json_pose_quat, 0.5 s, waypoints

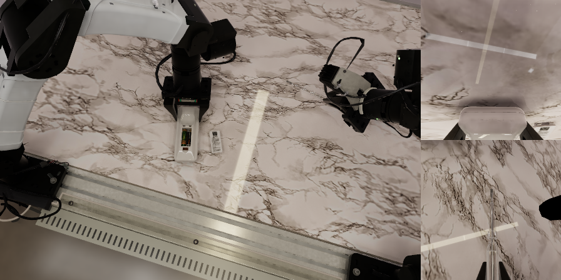R 323 -196 92, 36 62 -70, 93 -25 26, 12. L 231 95 15, -33 -10 -94, 24 -97 2, 51. Camera -101 -39 701, 39 9 -92, 28 -96 2
{"right": {"position": [0.323, -0.196, 0.092], "rotation": [0.127, -0.699, -0.601, -0.367], "gripper": 0.012}, "left": {"position": [0.231, 0.095, 0.015], "rotation": [0.030, 0.977, 0.118, -0.173], "gripper": 0.051}}

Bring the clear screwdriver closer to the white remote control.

{"right": {"position": [0.296, -0.169, 0.116], "rotation": [-0.005, -0.567, -0.755, -0.330], "gripper": 0.000}, "left": {"position": [0.227, 0.101, 0.010], "rotation": [0.013, 0.978, 0.113, -0.176], "gripper": 0.030}}
